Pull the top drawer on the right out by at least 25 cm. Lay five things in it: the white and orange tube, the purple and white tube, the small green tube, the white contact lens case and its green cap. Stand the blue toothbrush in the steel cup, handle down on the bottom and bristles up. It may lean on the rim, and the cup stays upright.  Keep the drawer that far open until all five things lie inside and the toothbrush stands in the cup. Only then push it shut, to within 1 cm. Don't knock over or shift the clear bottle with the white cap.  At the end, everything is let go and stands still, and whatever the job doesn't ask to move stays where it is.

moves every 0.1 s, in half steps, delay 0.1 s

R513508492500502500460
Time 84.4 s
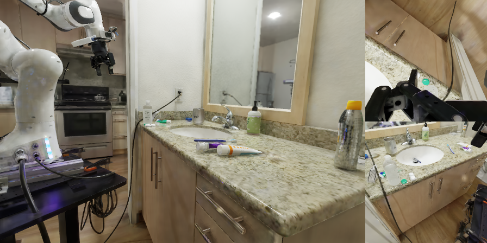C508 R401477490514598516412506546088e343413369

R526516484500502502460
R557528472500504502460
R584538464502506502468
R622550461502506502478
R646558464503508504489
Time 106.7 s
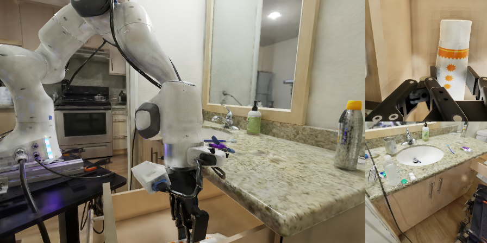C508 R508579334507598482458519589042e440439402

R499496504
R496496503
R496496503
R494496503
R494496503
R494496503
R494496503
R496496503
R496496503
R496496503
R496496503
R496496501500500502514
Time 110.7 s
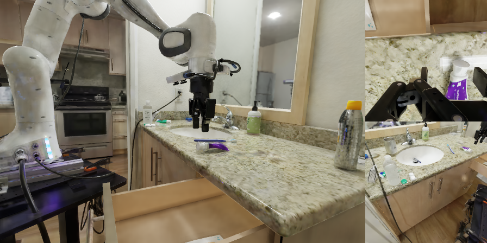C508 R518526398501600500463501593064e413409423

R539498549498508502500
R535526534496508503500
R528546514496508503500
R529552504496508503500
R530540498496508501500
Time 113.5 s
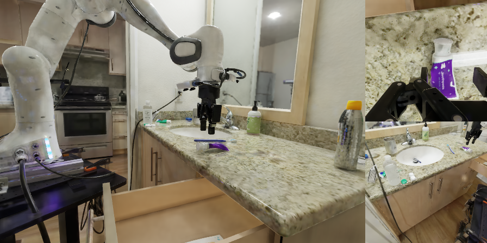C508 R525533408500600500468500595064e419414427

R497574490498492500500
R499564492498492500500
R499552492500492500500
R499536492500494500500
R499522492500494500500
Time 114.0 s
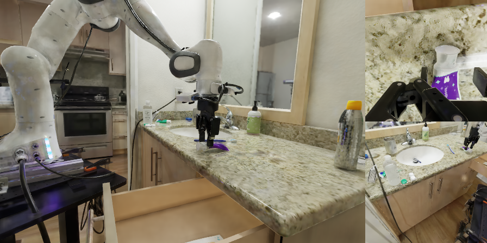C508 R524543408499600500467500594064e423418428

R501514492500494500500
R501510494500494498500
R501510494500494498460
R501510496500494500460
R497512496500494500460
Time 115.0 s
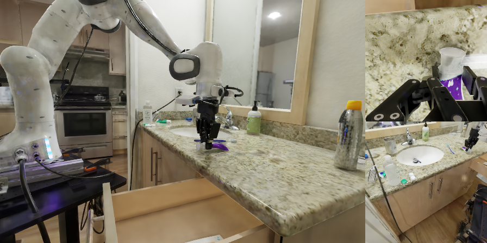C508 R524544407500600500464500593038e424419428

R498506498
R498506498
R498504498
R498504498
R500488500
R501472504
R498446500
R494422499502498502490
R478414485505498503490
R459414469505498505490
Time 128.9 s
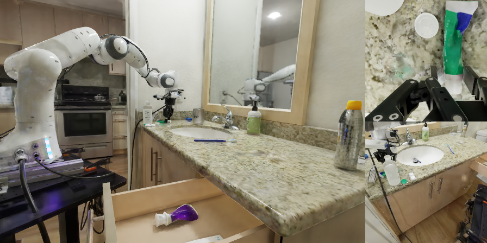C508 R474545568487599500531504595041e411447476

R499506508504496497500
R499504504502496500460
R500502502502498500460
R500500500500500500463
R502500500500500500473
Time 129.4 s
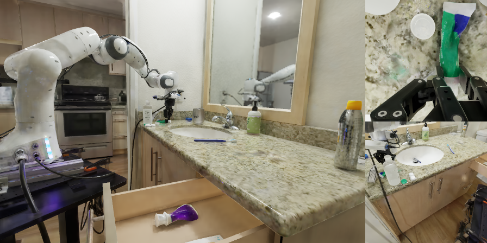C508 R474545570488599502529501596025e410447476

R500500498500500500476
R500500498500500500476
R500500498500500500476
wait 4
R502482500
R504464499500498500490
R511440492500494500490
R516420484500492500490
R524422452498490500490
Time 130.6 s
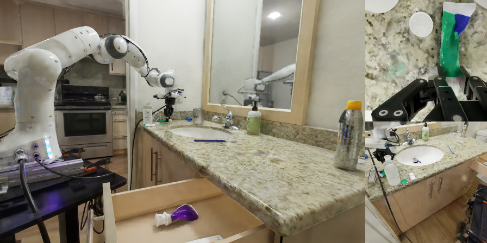C508 R475542570489599504527499596024e411446475

R528432426496490501490
R535452384494488501490
R539464353492486501490
R541470331494484501490
R542472319496482499490
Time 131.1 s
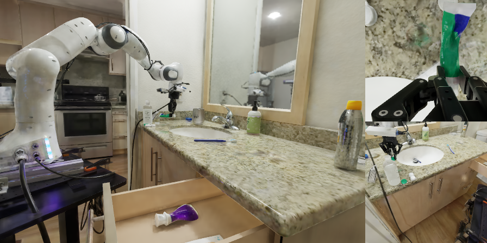C508 R483533556488599504521499598024e412436468

R539472311496482499490
R534474308497482496490
R528476308497482496490
R525478311497482496490
R523480311497482496490
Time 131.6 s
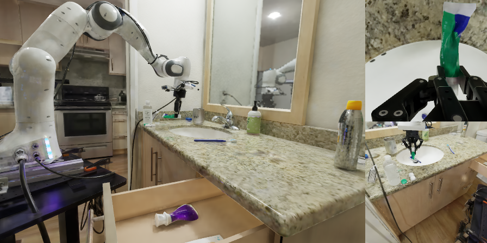C508 R492531527487599503511499599024e412422456

R523482313497482496490
R521484313497482496490
R521484313497482496490
R519488316499482496490
R517488316499482496490
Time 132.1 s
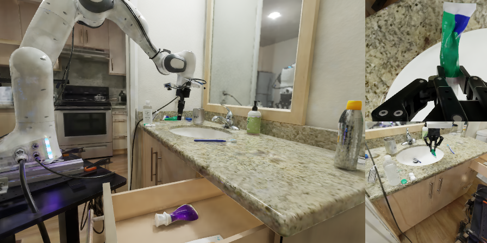C508 R498530489487599501499499600024e409412441

R516490318499482496490
R514492318499482496490
R514494318497482496490
R512496319497482496490
R512498319497482496490
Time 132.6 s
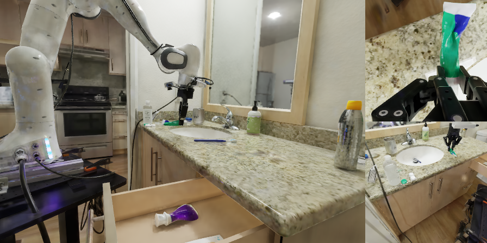C508 R500532459487599500489498599024e408407431

R512500321499482496490
R510500321499482496490
R510502319497482496490
R508504319497482496490
R506504320497482496490
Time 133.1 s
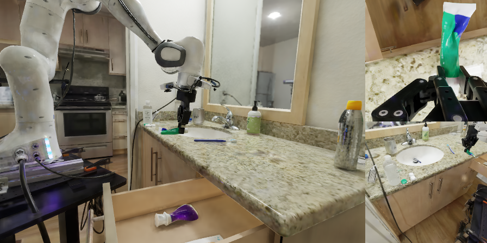C508 R501535422487599500477497597024e408406422

R506508320497482496490
R506510320495482497490
R507516317495482497490
R507520315496482499490
R509526315496484499490
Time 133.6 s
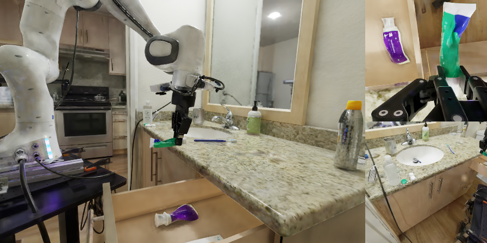C508 R498538389488599500467496594024e410406414

R513530315496484499490
R525546331496486499490
R534564348496486499490
R548594380498490498490
R558618405498490500490
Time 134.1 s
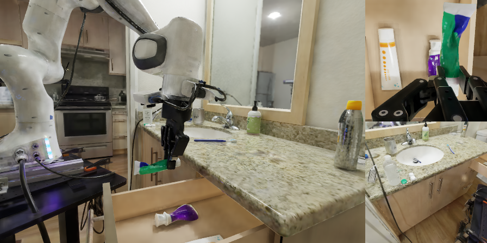C508 R495546359489599498458497591024e418412406

R569638440498494500490
R576650463
R574638482
R571620488
R563586489
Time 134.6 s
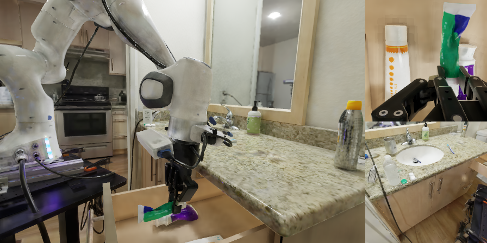C508 R500570352487599497455497589024e433427401

R557558486
R548530483
R542512482
R536502483
R532498485
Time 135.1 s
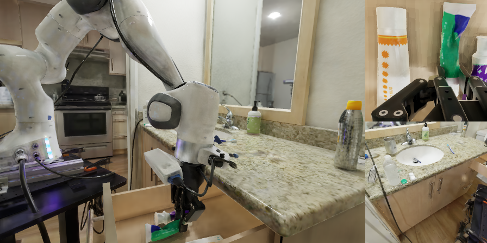C508 R503580352487599497454497589024e438436400

R531498488
R529498488
R525500491
R515502494
R508504497
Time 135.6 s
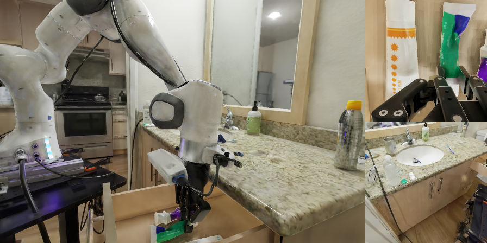C508 R507580351489599496455498589024e439437400

hold
hold
R496496503
R496496503
R496496503
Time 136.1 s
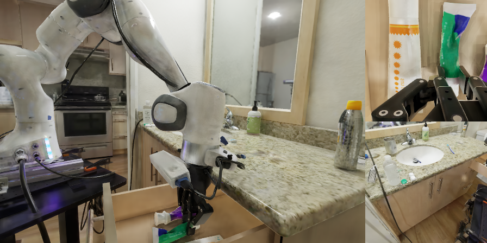C508 R508581350489599497455498589024e440438400

R496496501
R496496501
R496496501
R496496501
R496496501
R496496503500500500514
R496496503500498500513
R496496503500498500513
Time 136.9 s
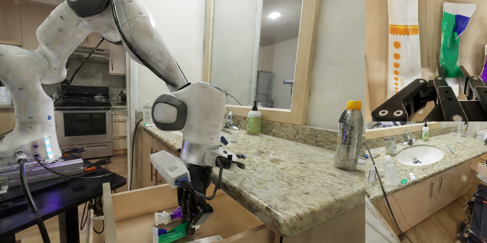C508 R508581350489599497455498589027e440438399

R496496503500498500506
R496496503
R496498503
R496500501
R496500501
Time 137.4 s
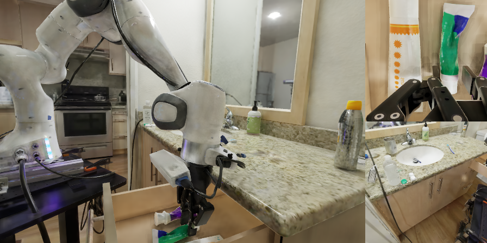C508 R508580350489599497455498589037e440438399

hold
hold
hold
R501484504
R499466506498502500500
R494436517
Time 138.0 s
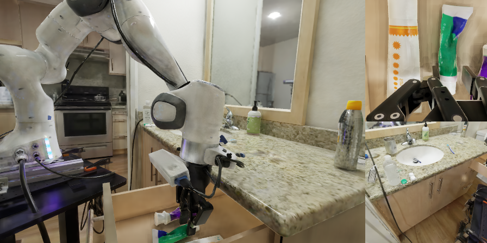C508 R507580351489599497454497589037e439438400

R489408526497504505500
R476386548497506506500
R465374567495508507500
R449384596493510507500
R433396618493510507500
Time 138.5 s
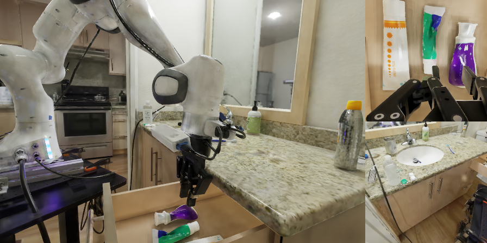C508 R507563358487599498454496589037e432426405

R426412635493510507500
R423420644493510507500
R423424646493512507500
R427426643493512507500
R433428642493512505500
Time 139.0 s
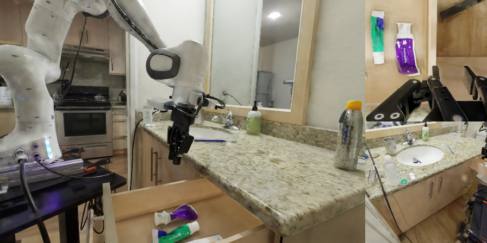C508 R496548386483598497457495590037e417411414

R437432642493512505500
R443436645493514505500
R447440646493514505500
R452446650491514505513
R456450649490512503513
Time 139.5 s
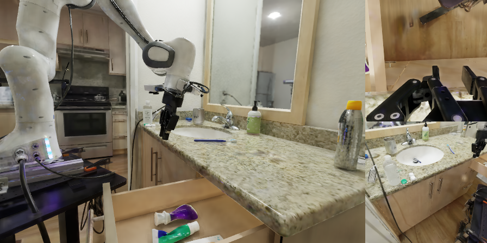C508 R484537416478597497461494592038e402403419

R460454651490512503509
R464458652490512503500
R469462654491514505500
R473464657493516505500
R480466664495516507500
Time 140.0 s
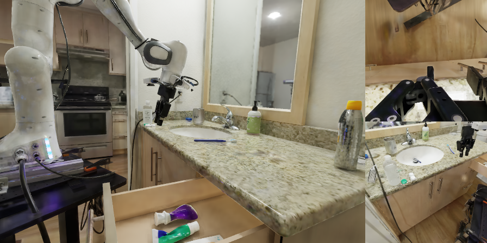C508 R475530444474596495463495593049e395400422

R485468670495516507500
R489474673495516509500
R492480677495518509500
R496490680493518509500
R499494682493518511500
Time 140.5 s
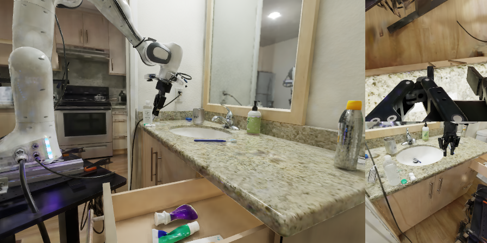C508 R466522478470595495468494595049e394401429

R501498686493516511500
R501502688493516511500
R505504685493516511500
R505506681493516511500
R506516659493516509500
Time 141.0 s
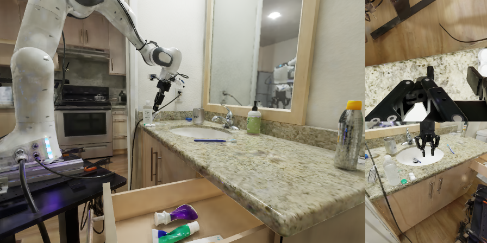C508 R461519509465594496473494596049e400407441

R507526638493514509500
R500546605495514507500
R495564581495514507500
R493566553495512507500
R497562537497512505500
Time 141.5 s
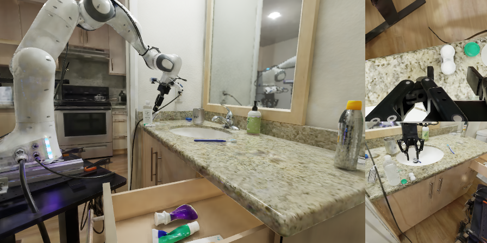C508 R458522527461592496476494597049e405415451

R506546529498512500500
R512530527498512498500
R513520524498510498500
R513516524500510498500
R513516524500510498500
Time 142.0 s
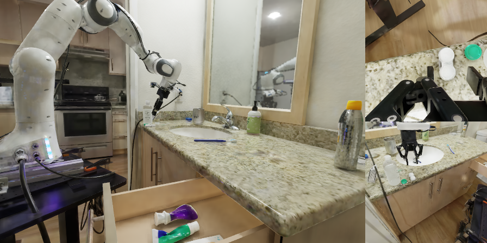C508 R456528529459591495477495597049e407417454

R515516524500510498500
R513516522500508498500
R510514517
R507510509
R505504503
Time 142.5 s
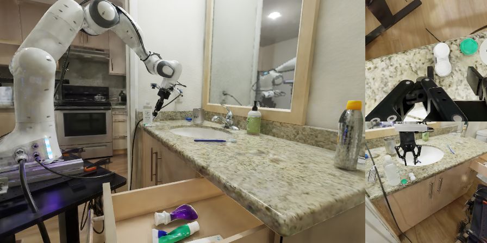C508 R457530532459591497481495598049e408419455

hold
R502496498
R499496496
R499496496
R499496494
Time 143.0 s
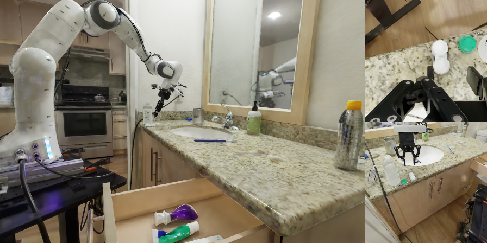C508 R458530533459591497481495598049e408420456

R497496494
R497496496
R495496497
R495496497
R495496497
R497496496
R497498496
R497498494
R495500495
R495500495
R495500495
R495500497
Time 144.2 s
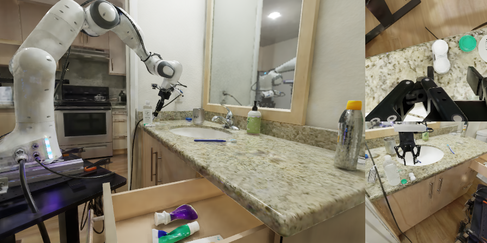C508 R458530533460591497481495598049e408420455

R497500496
hold
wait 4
R494512499
R488526498500498498500
R479546497
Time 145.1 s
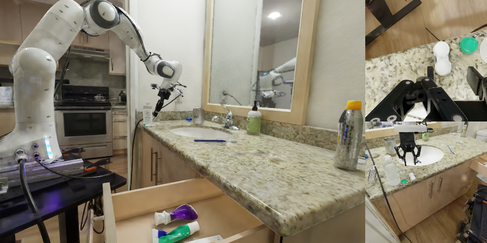C508 R457530532459591496481495598049e408419455

R476562499499496496500
R478566501
R480564505
R489556508
R493550509
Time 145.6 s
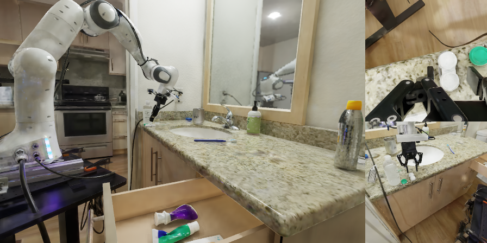C508 R452538530459591494480497598049e407419456

R500536512
R504526514
R508518515
R508516517
R508516517
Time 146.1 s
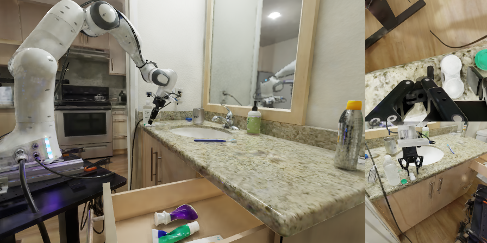C508 R450542529460591494479498598049e407420457

R506514513
R503510510502500500460
R503506508502500500460
R505500505502500500460
R505498503500500500465
